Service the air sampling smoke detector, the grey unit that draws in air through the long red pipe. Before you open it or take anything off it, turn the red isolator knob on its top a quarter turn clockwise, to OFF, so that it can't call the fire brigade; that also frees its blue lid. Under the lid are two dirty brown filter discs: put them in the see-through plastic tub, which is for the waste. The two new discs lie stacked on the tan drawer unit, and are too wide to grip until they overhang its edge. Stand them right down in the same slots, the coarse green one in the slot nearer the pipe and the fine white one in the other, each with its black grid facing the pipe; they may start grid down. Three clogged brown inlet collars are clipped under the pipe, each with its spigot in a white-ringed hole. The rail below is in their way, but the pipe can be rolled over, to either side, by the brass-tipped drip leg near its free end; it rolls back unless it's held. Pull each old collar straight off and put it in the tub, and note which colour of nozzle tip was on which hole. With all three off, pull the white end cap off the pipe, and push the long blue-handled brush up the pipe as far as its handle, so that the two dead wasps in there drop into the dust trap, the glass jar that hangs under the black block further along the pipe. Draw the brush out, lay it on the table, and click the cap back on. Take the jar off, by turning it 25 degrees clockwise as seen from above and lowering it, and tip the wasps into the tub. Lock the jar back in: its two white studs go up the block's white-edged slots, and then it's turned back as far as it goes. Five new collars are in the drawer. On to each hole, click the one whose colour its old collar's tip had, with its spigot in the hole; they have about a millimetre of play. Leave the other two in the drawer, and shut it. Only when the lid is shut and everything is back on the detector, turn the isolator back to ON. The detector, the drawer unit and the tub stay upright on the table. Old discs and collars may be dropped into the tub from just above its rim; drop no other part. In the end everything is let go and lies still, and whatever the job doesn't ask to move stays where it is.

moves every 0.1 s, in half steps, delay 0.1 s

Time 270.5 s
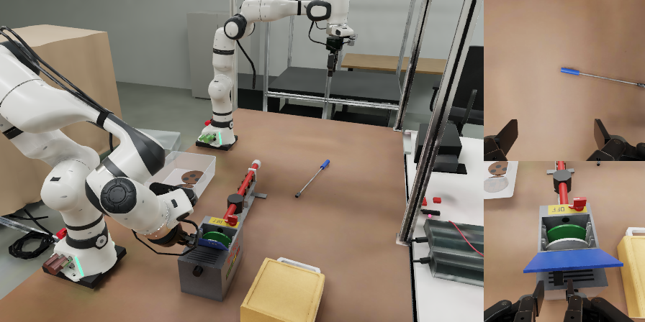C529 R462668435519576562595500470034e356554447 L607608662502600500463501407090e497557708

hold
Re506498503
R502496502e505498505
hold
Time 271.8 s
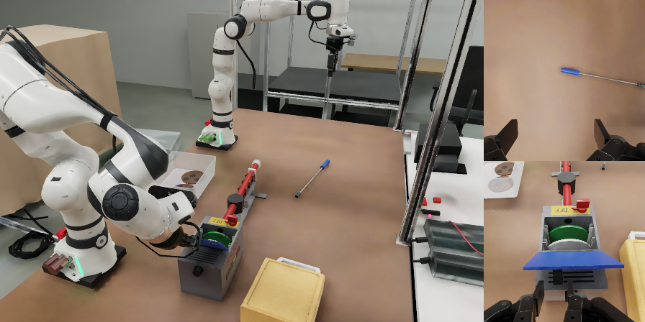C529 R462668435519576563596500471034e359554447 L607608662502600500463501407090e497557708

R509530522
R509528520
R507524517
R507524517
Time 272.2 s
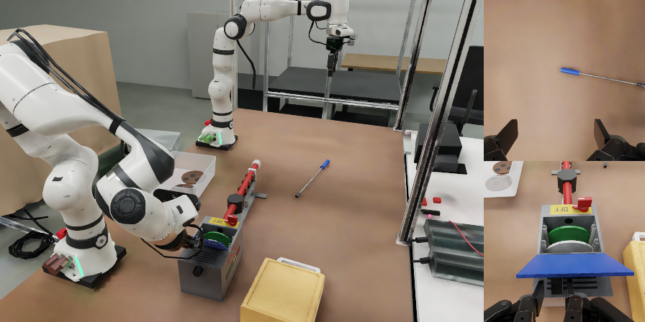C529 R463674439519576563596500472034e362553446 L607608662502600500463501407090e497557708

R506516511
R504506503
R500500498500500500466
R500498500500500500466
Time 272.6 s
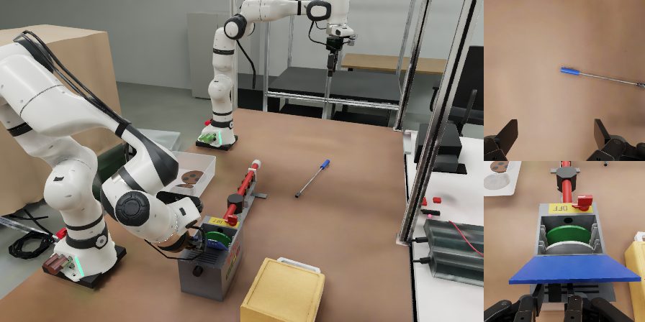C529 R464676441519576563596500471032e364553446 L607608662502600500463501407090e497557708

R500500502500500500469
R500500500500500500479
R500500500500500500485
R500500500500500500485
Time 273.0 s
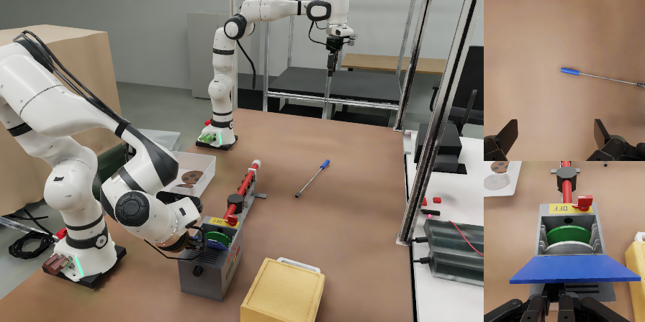C529 R464676441519576563596500471016e363553447 L607608662502600500463501407090e497557708

R505484519487500504485
R511468536474500508490
R516460555466502509490
R518470555468502509490
R516484551468502509490
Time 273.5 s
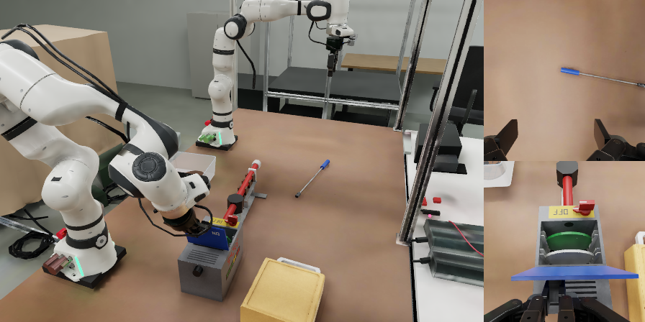C529 R466670449514586548596500472016e355554450 L607608662502600500463501407090e497557708

R518490555468502509490
R517500557468502509490
R518508555468502509490
R518518553468500511490
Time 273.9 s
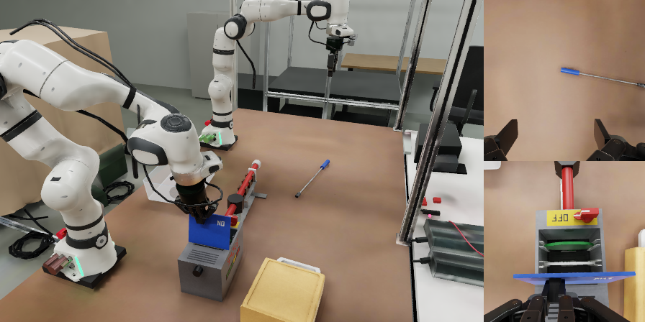C529 R470668462507597524596500471016e357553457 L607608662502600500463501407090e497557708

R516524551468500511490
R515534547468502509490
R514540543468502509490
R514550539468502509490
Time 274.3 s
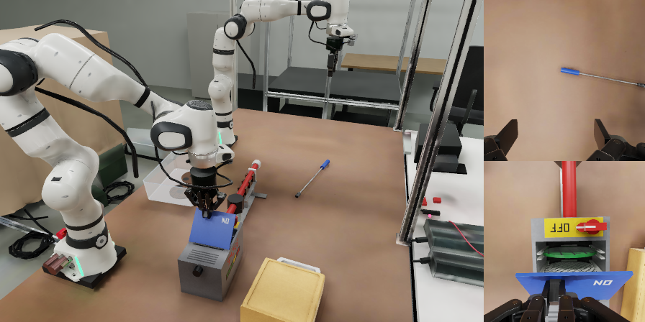C529 R474673473500600501596500472016e369550463 L607608662502600500463501407090e497557708

R513556534468502511490
R509558522468502509490
R506554511470502510490
R502534500481502505490
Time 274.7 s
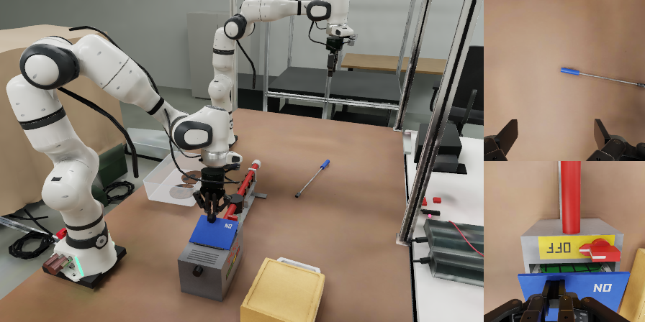C529 R476685480494598479596500471016e383550468 L607608662502600500463501407090e497557708

R501514494491502503490
R500498490498500500522
R500496490498500500523
R500472490498500500523
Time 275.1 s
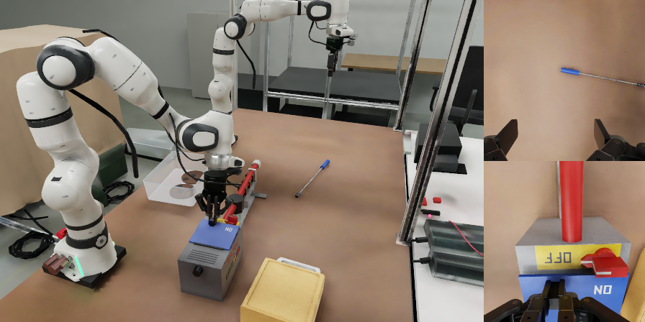C529 R476687480493597476596500471024e387550469 L607608662502600500463501407090e497557708

R499448496500500500514
R496432499500500502505
R494438499
R498470500
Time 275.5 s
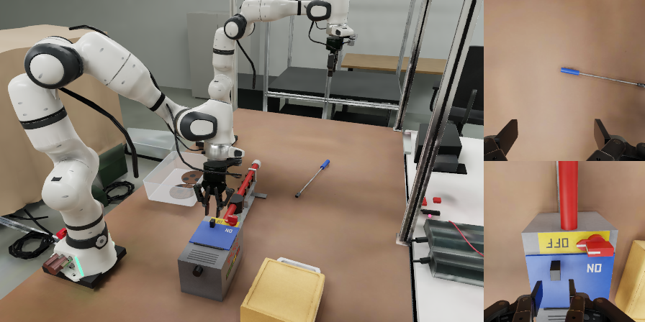C529 R476675480493597475596500471038e382550469 L607608662502600500463501407090e497557708

R498494498
R496506497
hold
hold
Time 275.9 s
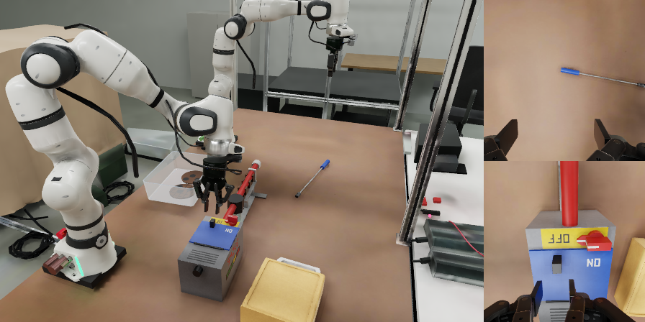C529 R476674479492597476596500471038e381550469 L607608662502600500463501407090e497557708

hold
L498502498e500500500
L495510493497504504500e502500498
L488522484497510508500e504502499
L482534475494516511500e507502497
L475542468492518513500e507504497
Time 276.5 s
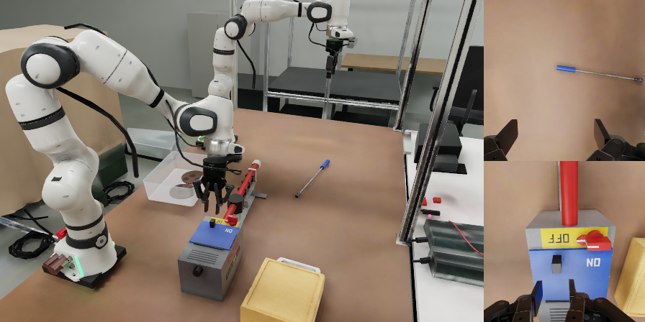C529 R476674479492597476596501471038e381550469 L604612659497600498457497410090e498558708

L467550463487522516500e507502497
L462556458485526518500e509504495
L457562451483528520500e513506492
L450564446481530521500e513506492
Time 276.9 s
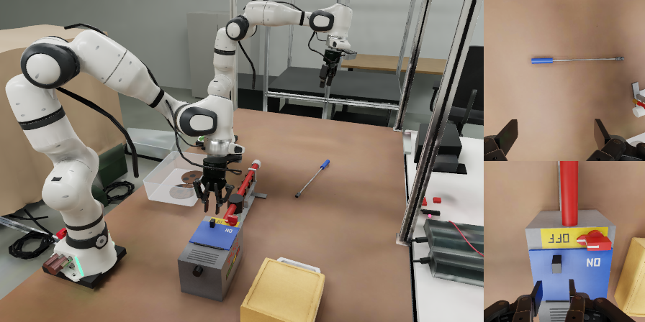C529 R476674479492597476596501471038e381550469 L596624650482598490442481421090e500559707

L444566445478532523500e514506490
L438568444474532522500e514508490
L430568441470532524500e514508488
L426566440468532523500e514508488
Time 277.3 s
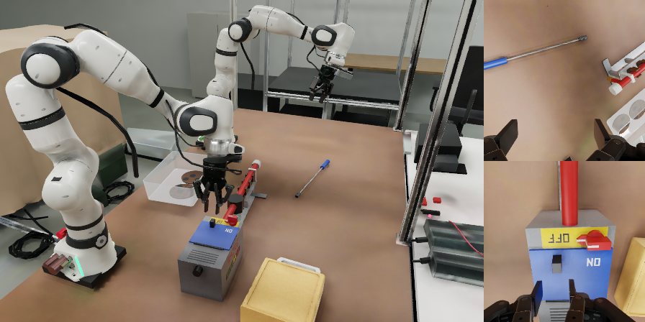C529 R476674479492597476596501471038e381550469 L582638638461590479430457443090e504561704

L424564440466532523500e517510484
L422562439462530522500e517512484
L420558443458526522500e515510484
L419556445457522520500e515510484
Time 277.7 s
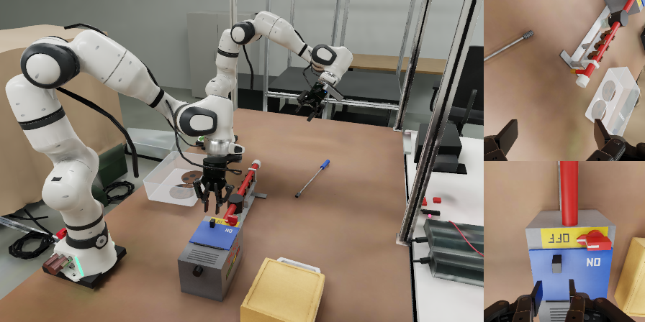C529 R476674479492597476596501471038e381550469 L567650627443576469429435471090e507563701

L419552445457518520500e513512480
L421548447455516517500e514514478
L426548452453512515500e514514478
L430546455453506513500e514514478
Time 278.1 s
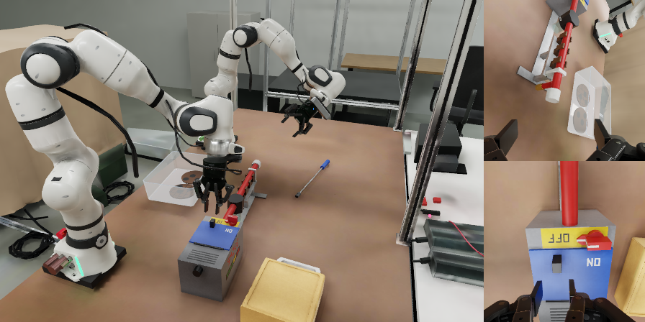C529 R476674479492597476596501471038e381550469 L547662614427551455439421509090e510566697

L434544457456500509500e512514477
L439542460459496506500e508514477
L443542465459494504500e508514475
L450546470461490502500e510518473
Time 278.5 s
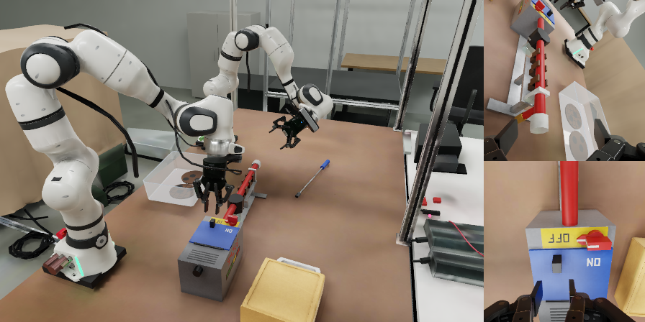C529 R476674479492597476596501471038e381550469 L533671606425530441443425534090e513569692

L455548475464486500500e510518473
L459546479468484495500e506516475
L464546482471482493500e504514474
L470548485475480490500e504516474
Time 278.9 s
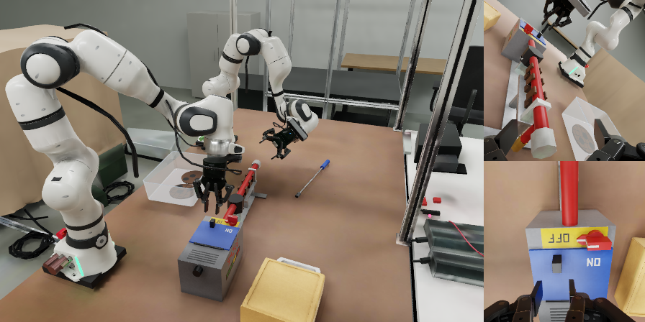C529 R476674479492597476596501471038e381550469 L525680602431517429438435544090e515572687

L475550492479480489500e504516474
L476550496484480487500e502514476
L480548499486480486500e501514478
L483550503488480484500e501514478
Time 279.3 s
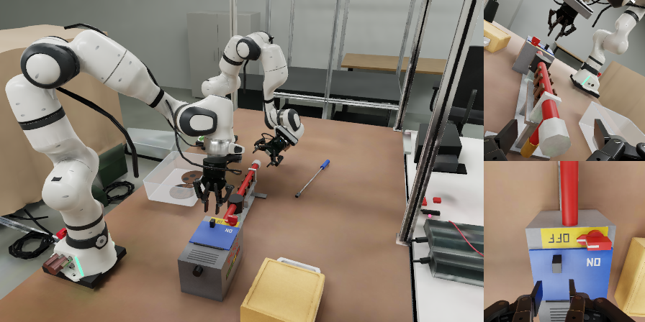C529 R476674479492597476596501471038e381550469 L519692601445511417425449543090e515576682

L487548508492480485500e499514480
L488544510494482485500e499512480
L490540511497486483500e499512482
L494536511498488486500e498510484
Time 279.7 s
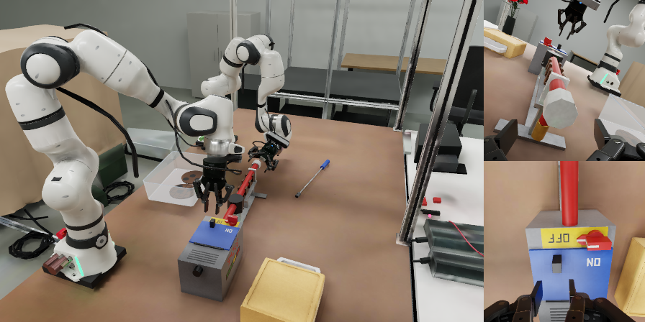C529 R476674479492597476596501471038e381550469 L516701603457513410415460535090e516578678

L496532512500488488500e498510486
L494530511500490488500e500508488
L495524509500492490500e500508490
L499516506501494494500e499506492
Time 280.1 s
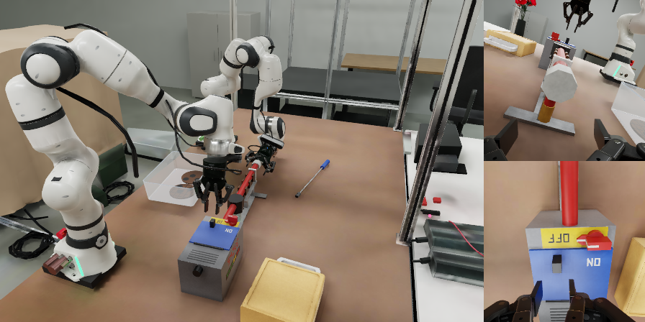C529 R476674479492597476596501471038e381550469 L515707605464515408410467529090e516580676

L501508504e499504494
Le498502498
hold
hold
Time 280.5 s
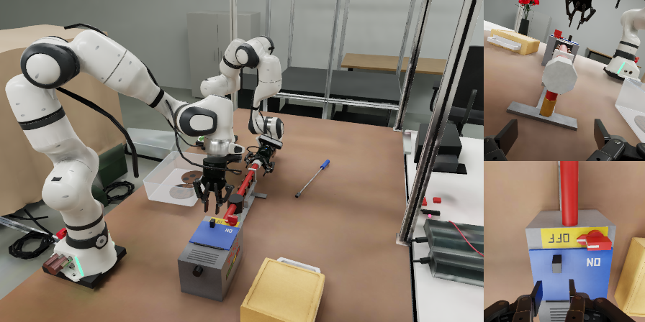C529 R476674479492597476596501471038e381550469 L515708606466516407409468527090e515581674

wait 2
L488506474498500498489
L475510450498500498489
L469514437500500500490
L478514444
L487510455e480510473
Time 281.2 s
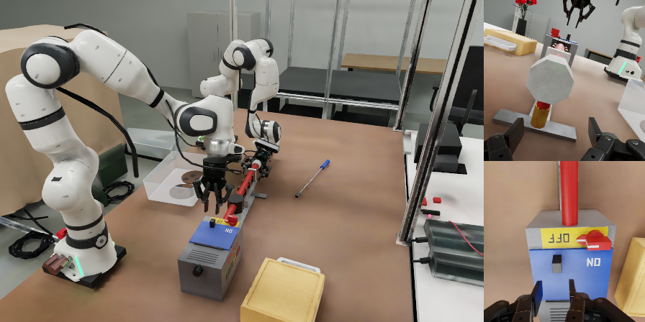C529 R476674479492597476596501471038e381550469 L510710595467516407409470528079e512582670

L486510457e476510470
L490506474502500500460
L499502494502500500460
L507500507500500500460
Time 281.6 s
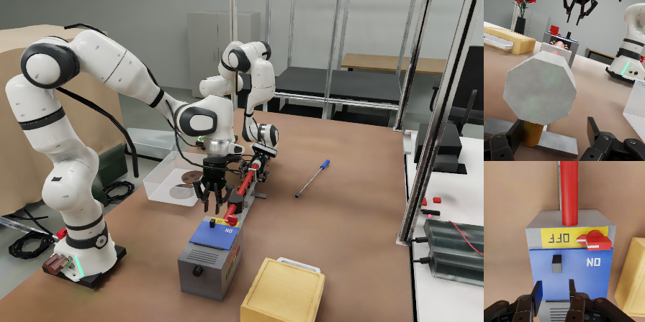C529 R476674479492597476596501471038e381550469 L508712589467516407409469527071e509584666

L500498502500500502460
L498498500500500500460e487502490
L498500500500500500460e487502490
L498500500500500500467
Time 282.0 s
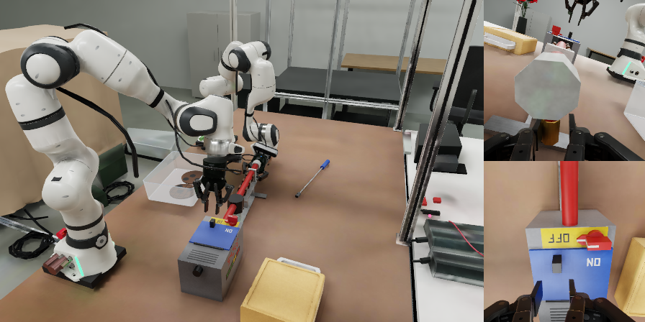C529 R476674479492597476596501471038e381550469 L508711590467517407409469527024e509583666

L502500500500500500477
L504500501500500500479
L502500500500500500479
L493496503504500515479
L485494506509500532490
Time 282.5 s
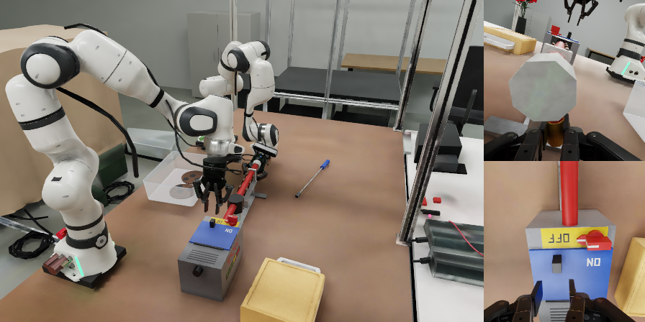C529 R476674479492597476596501471038e381550469 L508711590466516407410467527021e508583665

L483492507511500536490
L485490508511500534490
L485490508513500536490
L485488508513500536490
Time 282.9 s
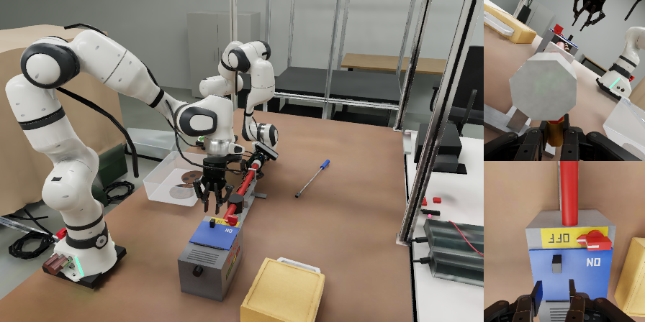C529 R476674479492597476596501471038e381550469 L503709591462513408422443524021e509583666

L487488506513500534490
L487488506513500534490
L487486506513500534490
L489486506513500536490
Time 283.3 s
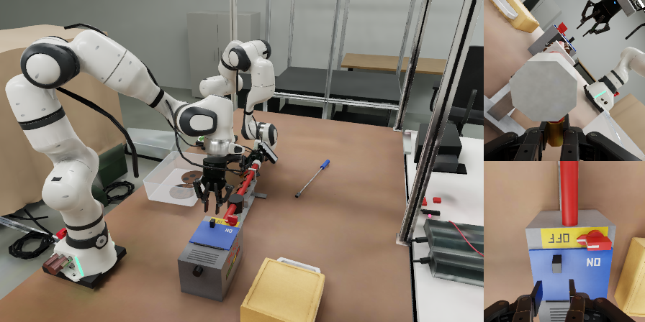C529 R476674479492597476596501471038e381550469 L500706592459510410440422518022e510582668

L489484506513500536490
L491484505513500534490
L491484505513500534490
L493482505513500534490
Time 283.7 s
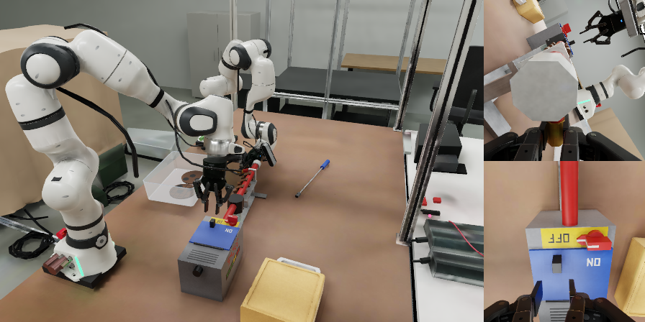C529 R476674479492597476596501471038e381550469 L498701593456506410467406510022e510581669

L495482505513500534490
L495480503513500536490
L497480504513500536490
L497480504513500534490
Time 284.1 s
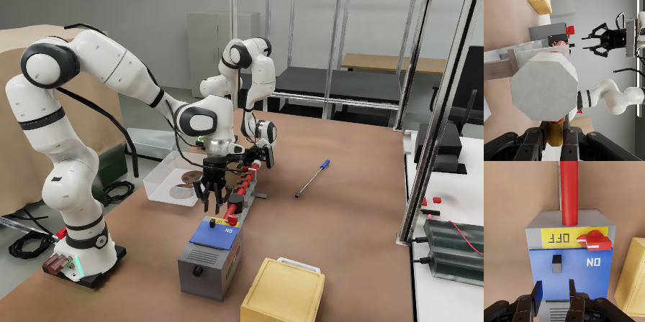C529 R476674479492597476596501471038e381550469 L497697593455501411490401503022e510580671

L500480502513500534490
L502480502513500534490
L504480501511500536490
L504480501511500536490
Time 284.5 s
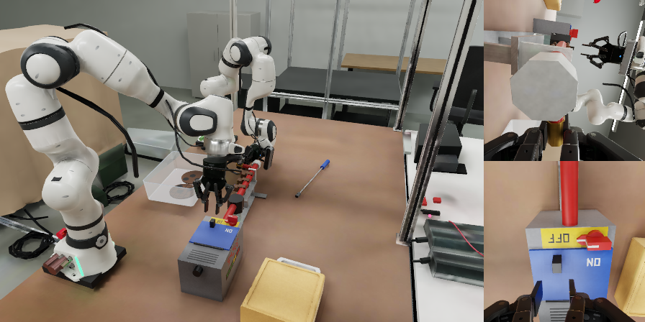C529 R476674479492597476596501471038e381550469 L497692593455497411517402495022e511578673

L506480501513500534490
L508480499513500534490
L510482500513500534490
L510482498511500536490
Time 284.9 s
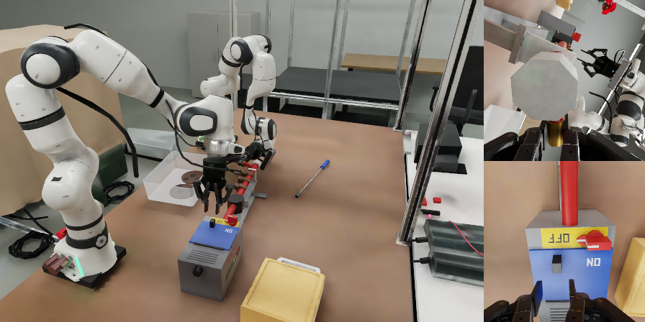C529 R476674479492597476596501471038e381550469 L499687593457492410546412486022e511577675

L512484498511500536490
L514484498513500534490
L515486496513500534490
L517486497513500534490
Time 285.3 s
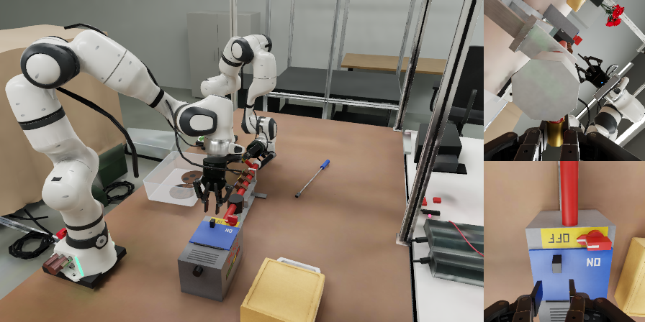C529 R476674479492597476596501471038e381550469 L501683592459488409567429479022e512576677

L510494498507498519490
hold
hold
hold
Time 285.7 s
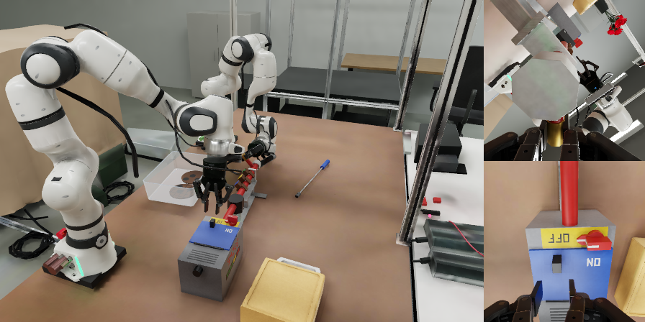C529 R476674479492597476596501471038e381550469 L502682592461487409573436478022e512575678

hold
hold
R502500502e500500500
R502500502500502498500e500500500
R503500505499504496500e502500500
